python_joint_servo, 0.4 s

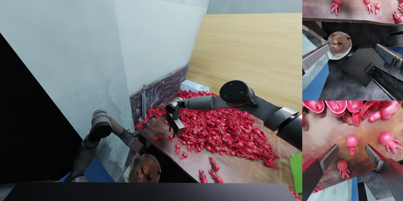R joints -3 110 -56 -40 -43 -56 -64, 582 -152 53, 1 0 -100, -94 -34 -1, 51. L joints -108 -108 136 -117 -16 119 -17, 423 60 156, 7 -42 -91, -68 -68 26, 92. Torso joints 577. Base. Camera 141 0 720, 78 0 -63, 0 -100 0
right.servo_j([-0.044, 1.927, -0.981, -0.690, -0.755, -0.976, -1.108])
right.gripper.move(0.051)
left.servo_j([-1.881, -1.882, 2.380, -2.047, -0.281, 2.084, -0.304])
left.gripper.move(0.092)
torso.move(0.577)
base.move(0.000, 0.000, 0.000)

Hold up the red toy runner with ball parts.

right.servo_j([-0.124, 1.946, -0.988, -0.601, -0.775, -0.994, -1.124])
right.gripper.move(0.052)
